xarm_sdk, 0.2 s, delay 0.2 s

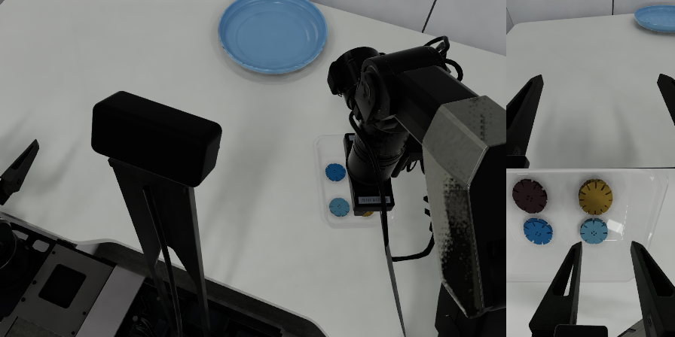R 245 -151 60, -1 0 -100, -92 -40 1, 42. L 123 325 116, 100 -3 -3, -3 -100 -6, 97. Camera -92 -132 690, 45 18 -87, 37 -93 0
right.set_servo_cartesian([245.3, -151.5, 60.3, 179.2, 0.2, -66.4])
right.set_gripper_position(365)
left.set_servo_cartesian([123.0, 325.0, 115.8, -116.8, -86.1, -65.0])
left.set_gripper_position(850)

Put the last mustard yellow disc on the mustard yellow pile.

right.set_servo_cartesian([250.5, -208.3, 71.8, 180.5, 0.5, -67.3])
right.set_gripper_position(366)
